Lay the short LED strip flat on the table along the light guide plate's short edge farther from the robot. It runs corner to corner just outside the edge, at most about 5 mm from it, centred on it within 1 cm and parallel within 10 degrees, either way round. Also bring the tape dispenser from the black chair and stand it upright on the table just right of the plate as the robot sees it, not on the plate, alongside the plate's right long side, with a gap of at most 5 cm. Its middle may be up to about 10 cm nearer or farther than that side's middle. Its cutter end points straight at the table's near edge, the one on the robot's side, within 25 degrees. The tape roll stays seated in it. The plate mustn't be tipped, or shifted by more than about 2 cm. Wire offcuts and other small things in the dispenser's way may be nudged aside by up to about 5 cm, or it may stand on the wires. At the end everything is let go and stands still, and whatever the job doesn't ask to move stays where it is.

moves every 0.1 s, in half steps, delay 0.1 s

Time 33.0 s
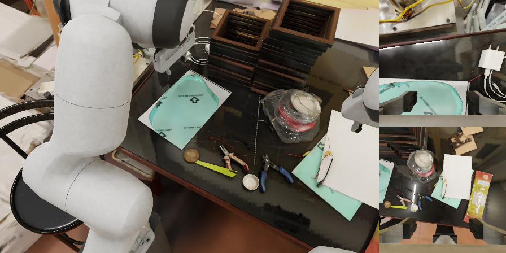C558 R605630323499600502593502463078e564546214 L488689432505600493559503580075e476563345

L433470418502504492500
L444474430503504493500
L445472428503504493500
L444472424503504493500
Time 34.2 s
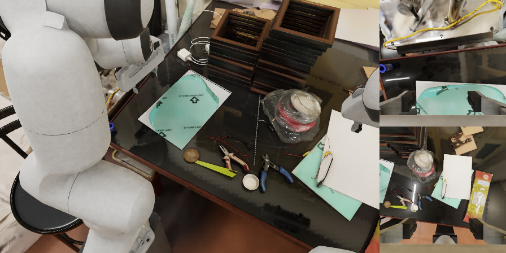C558 R605630323499600502593502463078e564546214 L462683406508599490559503581077e462549330

L435478424503506493500
L448480435505506495500
L444482434505506495500
L442482432505506495500
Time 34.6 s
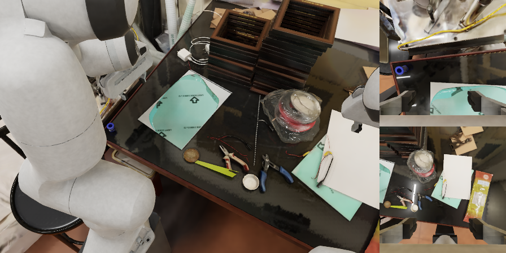C558 R605630323499600502593502463078e564546214 L453682398511599489558503581077e458546324

L433484426503506494500
L445486436505506495500
L443486436505506495500
L441488436505506495500
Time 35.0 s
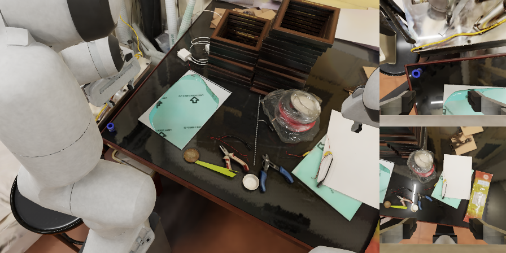C558 R605630323499600502593502463078e564546214 L444681390512598488558503581077e454544319

L432490432503506496500
L444492442505506497500
L442492442503506494500
L442494440503506494500
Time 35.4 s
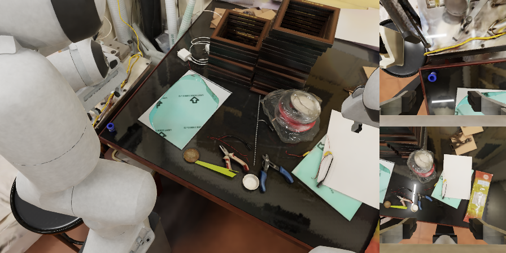C558 R605630323499600502593502463078e564546214 L434681382513598487558503581077e450543315

L433496436503506494500
L446496445503506494500
L444498444503506494500
L442498444503506494500
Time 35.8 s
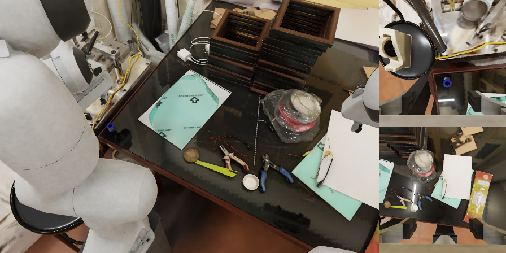C558 R605630323499600502593502463078e564546214 L423682375515598487558502582077e447542313

L434502440501506494500
L447500449501506494500
L445504448501506494500
L443506448499508494500
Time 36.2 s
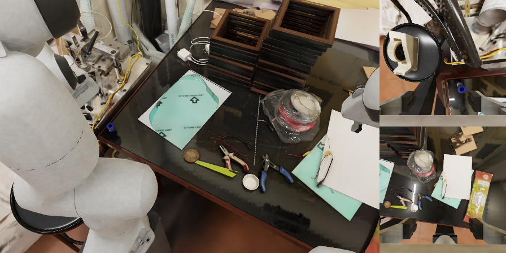C558 R605630323499600502593502463078e564546214 L413682369516598487557501582077e444542311

L433510444499508494500
L444512452499508496500
L438514451497506495500
L434516454497506495500
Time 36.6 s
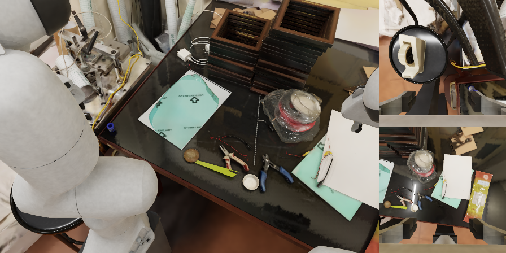C558 R605630323499600502593502463078e564546214 L404683362518598488558500582077e442543311

L424518452497506495500
L436516461497506495500
L436516461497506495500
L434518461497506493500
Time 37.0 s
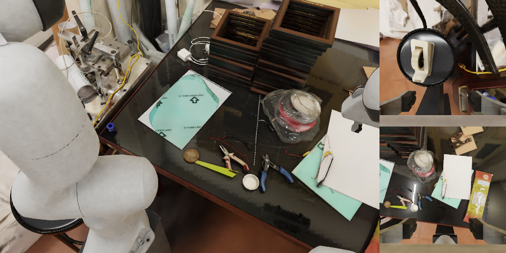C558 R605630323499600502593502463078e564546214 L393685355518598487558501581077e440544314

L429520458497506493500
L438518461497504493500
L446518465497504493500
L454516473498504491500
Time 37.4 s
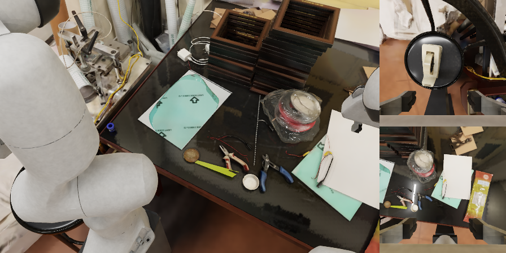C558 R605630323499600502593502463078e564546214 L383686349518597485558501581077e437545318

L460516476500504492500
L465514479499504494500
L471514482499504494500
L478512486499504494500
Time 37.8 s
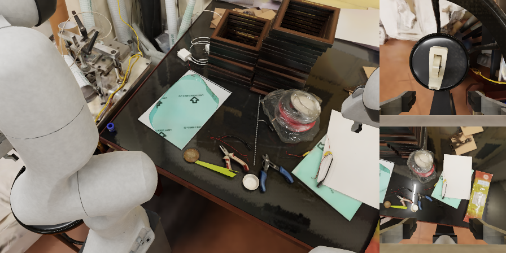C558 R605630323499600502593502463078e564546214 L377688346519597484558502581077e434547321

L482510488501504494500
L484510489502504492500
L486510489502504492500
L486510489502504492500
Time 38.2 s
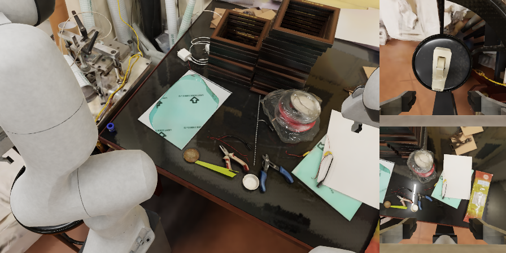C558 R605630323499600502593502463078e564546214 L373688344519597483559502581077e433548323

L489508492501502494500
L497508495501502494500
L500508498501502494500
L504506499503504494500
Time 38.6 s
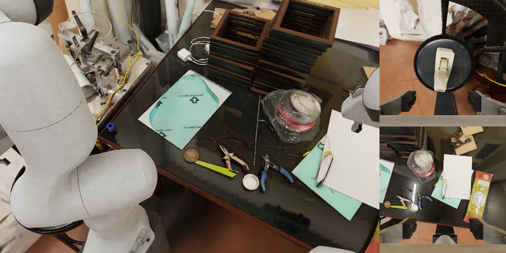C558 R605630323499600502593502463078e564546214 L371689343520597483559502581077e432549324

L504506499503504494500
L504506499503502494500
L502504500
hold
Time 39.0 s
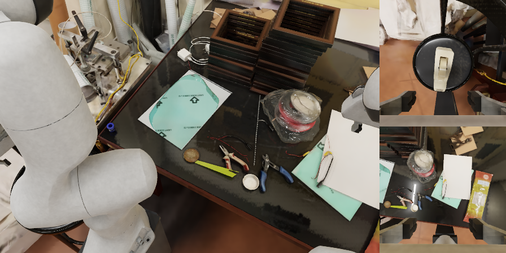C558 R605630323499600502593502463078e564546214 L372689342521596484559500580077e432549324

hold
hold
hold
hold
